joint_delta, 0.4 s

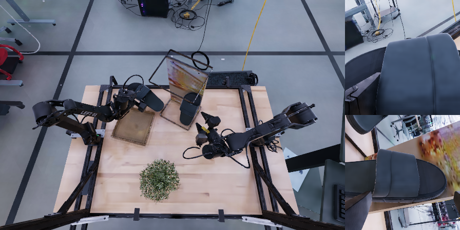R joints 20 89 45 -6 77 -23, 60 -120 193, 87 46 -17, 29 -20 94, 79. L joints 34 82 19 38 -28 2, 253 208 112, 82 -43 -38, -53 -82 -22, 63. Camera -251 4 931, 41 1 -91, 1 -100 -1

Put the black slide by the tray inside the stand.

R500500500500500500501 L511495476602603677460
